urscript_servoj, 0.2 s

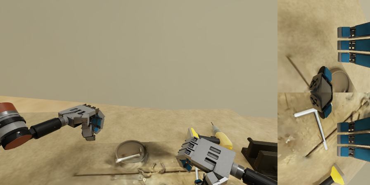R joints 126 -69 36 113 7 -31 -166, 499 -222 43, 26 -12 -96, -94 -27 -22, 29, tips -99 -65 136, -97 -107 133, -71 -123 130, -44 -138 126. L joints -159 -58 -35 96 -30 -40 143, 636 214 128, 0 1 -100, 100 4 0, 30, tips -100 67 135, -96 110 132, -68 123 129, -39 134 121. Torso joints 509. Base. Camera 113 0 542, 94 0 -35, 0 -100 0
servoj([2.2020, -1.2065, 0.6359, 1.9769, 0.1168, -0.5363, -2.8904]) # right
rq_move(202) # right
set_thumb([-0.099, -0.065, 0.136]) # right
set_index([-0.097, -0.107, 0.133]) # right
set_middle([-0.071, -0.123, 0.130]) # right
set_ring([-0.044, -0.138, 0.126]) # right
servoj([-2.7803, -1.0108, -0.6086, 1.6692, -0.5165, -0.6898, 2.4949]) # left
rq_move(203) # left
set_thumb([-0.100, 0.067, 0.135]) # left
set_index([-0.096, 0.110, 0.132]) # left
set_middle([-0.068, 0.123, 0.129]) # left
set_ring([-0.039, 0.134, 0.121]) # left
set_torso([0.509])
set_base([0.000, 0.000, 0.0000])

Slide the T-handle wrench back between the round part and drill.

servoj([2.1779, -1.1792, 0.6323, 1.9771, 0.0773, -0.5415, -2.8728]) # right
rq_move(200) # right
set_thumb([-0.099, -0.066, 0.136]) # right
set_ring([-0.044, -0.138, 0.125]) # right
servoj([-2.7704, -1.0108, -0.6083, 1.6710, -0.5086, -0.6851, 2.4920]) # left
rq_move(199) # left
set_thumb([-0.100, 0.067, 0.134]) # left
set_index([-0.095, 0.109, 0.132]) # left
set_torso([0.514])
set_base([0.000, 0.000, -0.0002])
